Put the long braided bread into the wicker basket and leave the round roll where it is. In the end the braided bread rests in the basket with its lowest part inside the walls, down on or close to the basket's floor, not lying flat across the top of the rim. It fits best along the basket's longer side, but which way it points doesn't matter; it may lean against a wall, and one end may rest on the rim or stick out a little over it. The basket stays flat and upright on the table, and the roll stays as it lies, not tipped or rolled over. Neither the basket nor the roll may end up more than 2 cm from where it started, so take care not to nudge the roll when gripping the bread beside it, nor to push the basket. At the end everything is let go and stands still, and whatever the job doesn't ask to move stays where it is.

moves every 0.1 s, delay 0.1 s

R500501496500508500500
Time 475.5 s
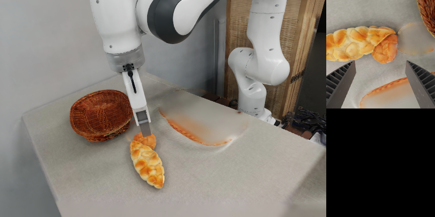C532 R477592376502600507475493597086e575504438

R500501492499516500500
R500502485498524500500
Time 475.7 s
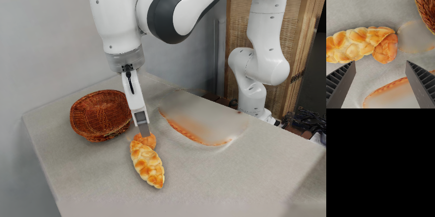C532 R477593376502600507483494598086e574504438

R499502483498530501500
R499503482499531501500
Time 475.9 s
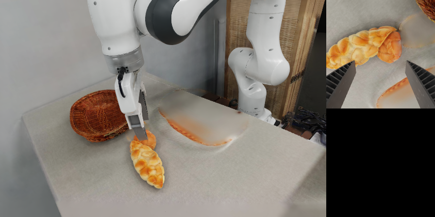C532 R477593373503600505503495600086e573504437

R499504482499531501500
R499504483499531501500
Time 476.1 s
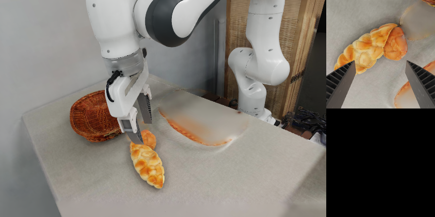C532 R477594369503600503527496596086e572504436

R499504483499531502500
R499505483499530502500
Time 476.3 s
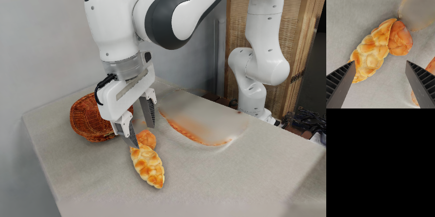C532 R476595366503600502549497587086e571505435

R499506483499530502500
R499507487499527501500
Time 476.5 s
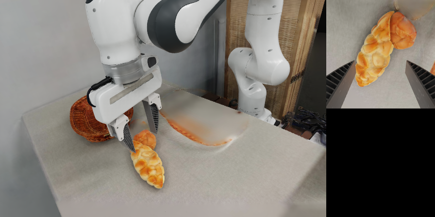C532 R476596362502600501567498574086e570505434

R499506489499523501500
R500504492500516501500
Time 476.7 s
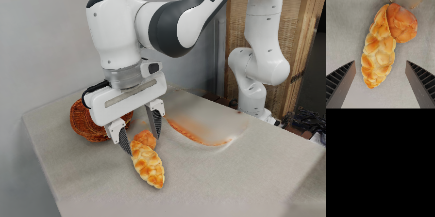C532 R476598360501600500580499560086e569505433

R500504494500511501500
R499502498500506501500
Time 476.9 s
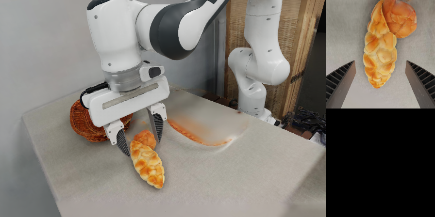C532 R476598358501600500586499551086e569505433

hold
hold
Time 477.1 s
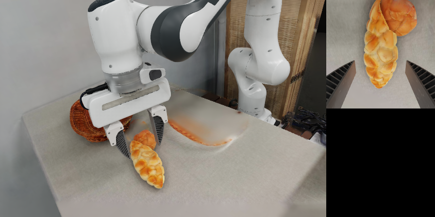C532 R476599358500600500588500548086e569505433

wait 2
R500511501
R500523501
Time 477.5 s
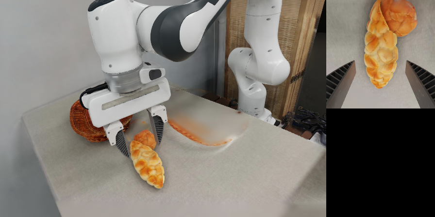C532 R476599358500600500588500548086e569505433

R500532500
R499531499
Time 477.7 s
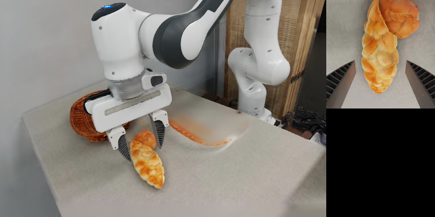C532 R476605358500600500588500548086e568506432

R499523498
R500518499
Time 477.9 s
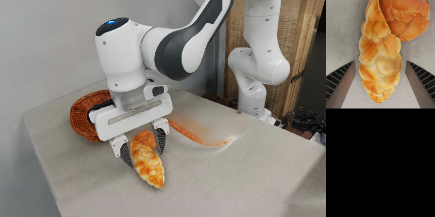C532 R476611358500600500588500548086e567506432

R500510499
R500506499
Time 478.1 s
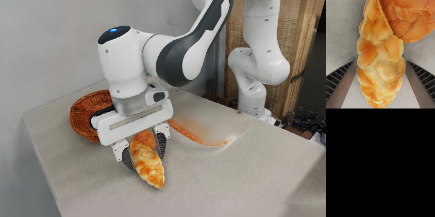C532 R476614358500600500588500548086e566506431

R499502499500500500473
R499501499500500500473
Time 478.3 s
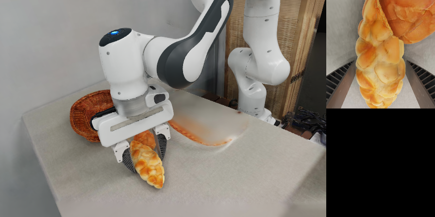C532 R476615358500600499588500548081e566506431

R499501499500500500485
R500501499500500500492
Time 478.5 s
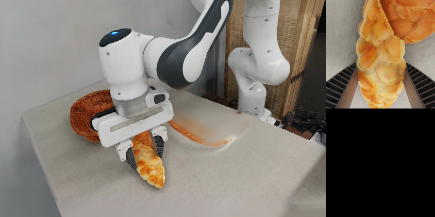C532 R476615358500600499588500548068e566506431

R500501499500500500492
R500500499500500500492
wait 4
R499493500500500500504
R498486500
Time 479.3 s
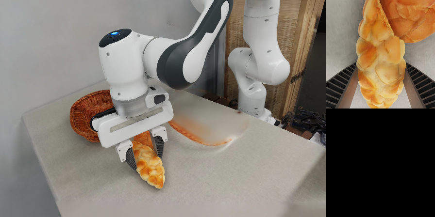C532 R476615358500600499588500548068e566506431

R497474501
R497468503
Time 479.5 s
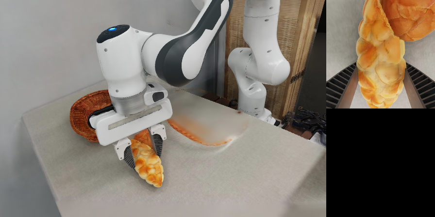C532 R475611357500600499588501548068e566506431

R497459504
R498455503
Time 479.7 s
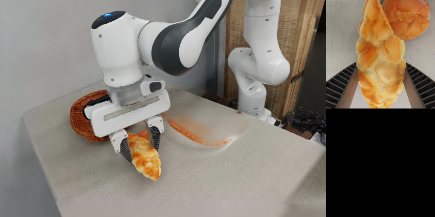C532 R475604358499600500588501548068e567506432

R488462519
R477472536500498499500
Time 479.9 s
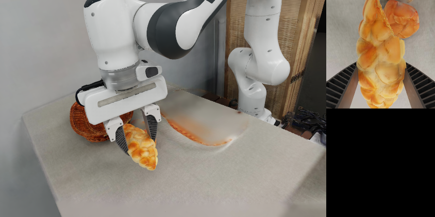C532 R473595359499600500588501548068e568505433

R467490549
R467496547
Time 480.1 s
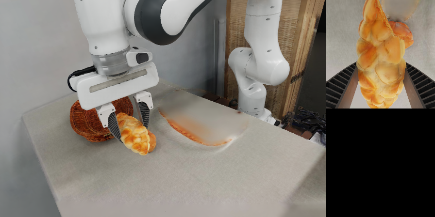C532 R467590368500600500587500549068e568505434

R469501543500498499500
R467500545
